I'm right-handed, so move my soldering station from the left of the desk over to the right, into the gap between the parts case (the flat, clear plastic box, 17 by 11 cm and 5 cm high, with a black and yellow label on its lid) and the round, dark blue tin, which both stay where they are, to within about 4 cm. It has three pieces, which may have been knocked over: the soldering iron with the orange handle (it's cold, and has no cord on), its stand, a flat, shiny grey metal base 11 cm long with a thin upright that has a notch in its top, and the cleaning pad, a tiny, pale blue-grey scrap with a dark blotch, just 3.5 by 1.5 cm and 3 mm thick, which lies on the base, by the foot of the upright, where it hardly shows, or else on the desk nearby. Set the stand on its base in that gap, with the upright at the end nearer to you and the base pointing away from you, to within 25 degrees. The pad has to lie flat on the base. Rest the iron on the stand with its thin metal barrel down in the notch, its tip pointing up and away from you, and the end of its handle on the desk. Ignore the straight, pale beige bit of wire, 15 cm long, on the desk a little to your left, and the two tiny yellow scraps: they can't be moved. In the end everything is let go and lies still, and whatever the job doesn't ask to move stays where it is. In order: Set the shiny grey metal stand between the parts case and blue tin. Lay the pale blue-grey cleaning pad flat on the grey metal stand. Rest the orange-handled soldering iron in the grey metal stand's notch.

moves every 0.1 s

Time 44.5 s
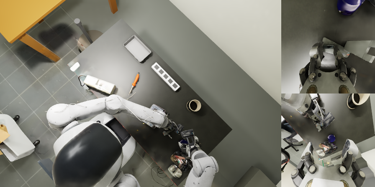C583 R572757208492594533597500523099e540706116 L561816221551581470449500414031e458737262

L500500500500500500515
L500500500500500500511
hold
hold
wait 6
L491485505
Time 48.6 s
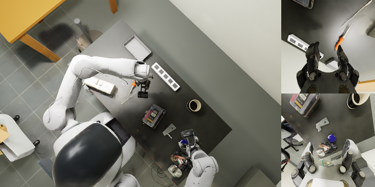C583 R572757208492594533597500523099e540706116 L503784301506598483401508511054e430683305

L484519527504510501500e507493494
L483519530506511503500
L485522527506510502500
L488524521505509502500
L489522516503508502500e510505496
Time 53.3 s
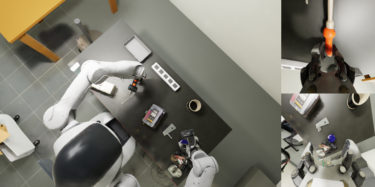C583 R572757208492594533597500523099e540706116 L491817320498600496409499542022e439697302

L501465498497494500490
L510456493496488498490
L515457485494484498490
L518460480492483498490
L519460480492483498490
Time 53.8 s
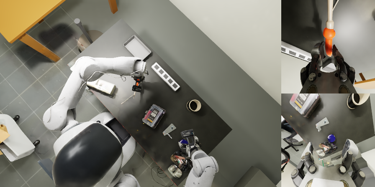C583 R572757208492594533597500523099e540706116 L495798313500599485401503517022e435687303

L519464479493483499490
L519467477493483498490
L520474474492484498490e505482491
L519479473492484499490e510481487
L512488485497490500490
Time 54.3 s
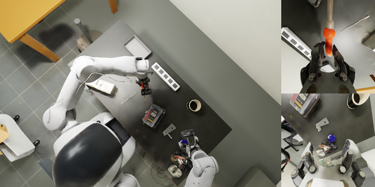C583 R572757208492594533597500523099e540706116 L505785300508596473401505486022e436680300

L512493483497491500490
L516494474495487500490
L514495475495490500490e512489486
L515496477496490499490e513489485
L516497475496487500490
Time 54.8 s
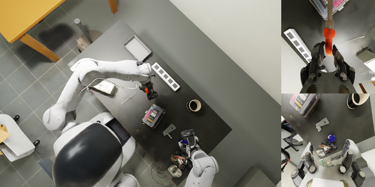C583 R572757208492594533597500523099e540706116 L512783288515593468407503465022e440676295

L514497476496490500490
L514497476496490500490
L517497473495487499490
L514497476495490499490
L513497475495490500490
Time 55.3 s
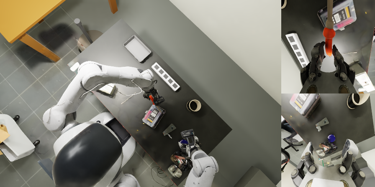C583 R572757208492594533597500523099e540706116 L519782276523590463416499445022e444675291

L517496471494487500490
L514497473495490500490e502502499
L513498474496490499490e500503502
L514498468493486499490
L509498472494490500490
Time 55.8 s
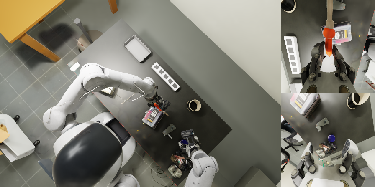C583 R572757208492594533597500523099e540706116 L527781262532586461431494428022e446675289

L509499472495490500490
L512499468494487499490
L507499470495491500490
L505500471495490500490e501507503
L508500467494487499490e502509504
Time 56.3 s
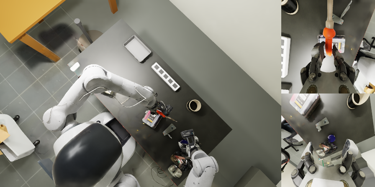C583 R572757208492594533597500523099e540706116 L532781249542583463448488415022e447676288

L505500468493490500490
L504500469494490500490
L506500466494487499490
L503501467494491499490
L501501468494491500490
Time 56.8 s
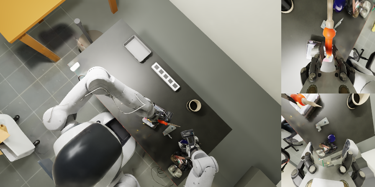C583 R572757208492594533597500523099e540706116 L534782234550579464467479408022e450680287

L503501467494487500490
L501501467494490499490e506517500
L501502466494490499490e507522501
L504502465493487499490
L501501466494491500490
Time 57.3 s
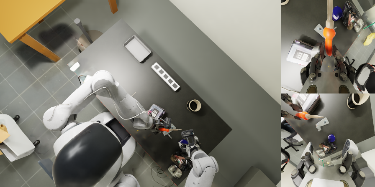C583 R572757208492594533597500523099e540706116 L536783218558575469488470405022e454689285

L501505468494490500490
L504508467493486499490
L501508470494490500490
L501512472494490500490e507538492
L505516474494486499490e506548489
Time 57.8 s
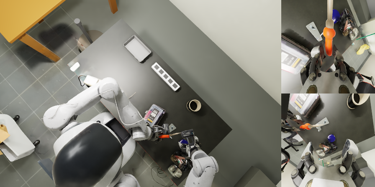C583 R572757208492594533597500523099e540706116 L537788206565572477509462408022e459703280

L500516473493490500490
L500516476494491500490
L503517482495490499490
L500517480495492500490
L501513486497493500490
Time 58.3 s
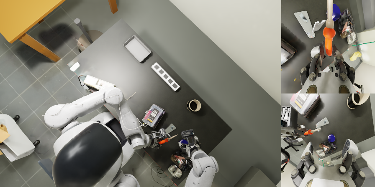C583 R572757208492594533597500523099e540706116 L538797195569570481523454414022e460720273

L501511492498496500490
L501511496
L501510500
L501508500
L501506499
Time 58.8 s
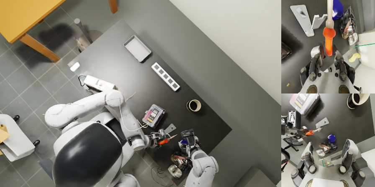C583 R572757208492594533597500523099e540706116 L538802194569570482525453415022e460724270

L501506499
L500506499
L500505499e497509499
L501504499e497510499
L501502500
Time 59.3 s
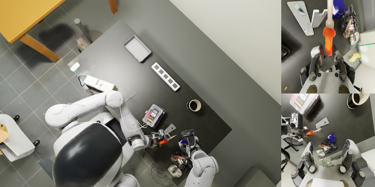C583 R572757208492594533597500523099e540706116 L538805193569570482525453415022e459727270

hold
hold
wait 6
L499505500499499501490
L497509501498499502490
L496509500498500503490
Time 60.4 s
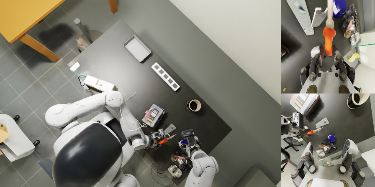C583 R572757208492594533597500523099e540706116 L537806194568571481527452416022e459729270

L497508501
L499506500
L499506500
L499506499e496508500
L499506498e496510499
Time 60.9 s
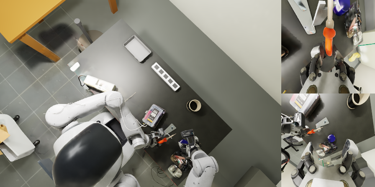C583 R572757208492594533597500523099e540706116 L537809194568571481527452416022e458730270

L499506499
L500503500
hold
hold
L499501499
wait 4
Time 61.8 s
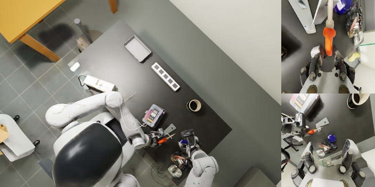C583 R572757208492594533597500523099e540706116 L537810194567571481527452417022e458732269

L500500499499500500525
L500500499499500500525
L500500501500500500521
L500500501500500500505
hold
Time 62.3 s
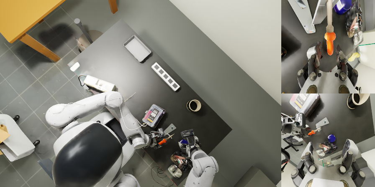C583 R572757208492594533597500523099e540706116 L537810194567571480527451417046e457732270

hold
hold
L491491502
L483482505
L479471506
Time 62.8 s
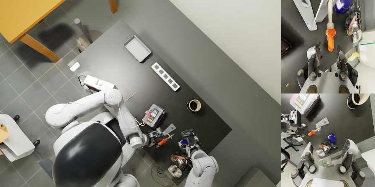C583 R572757208492594533597500523099e540706116 L532806195567572481527452417046e456731274

L477464507
L480459507
L484458507
L489464506
L492472504e503475509
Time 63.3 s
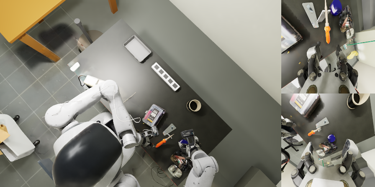C583 R572757208492594533597500523099e540706116 L523788199567572480527451417046e452725284

L496486502e505479504
L501495502
hold
hold
hold
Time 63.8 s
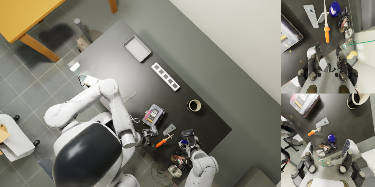C583 R572757208492594533597500523099e540706116 L523786199567571480527451417046e453721285

hold
hold
hold
hold
hold
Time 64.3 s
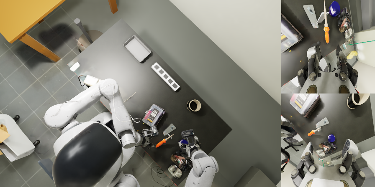C583 R572757208492594533597500523099e540706116 L523786199567571480527451417046e453721285

hold
hold
hold
hold
hold
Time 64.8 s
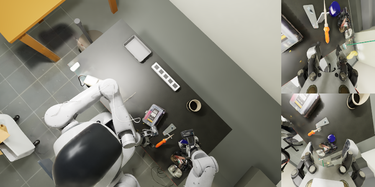C583 R572757208492594533597500523099e540706116 L523786199567571480527451417046e453721285

done
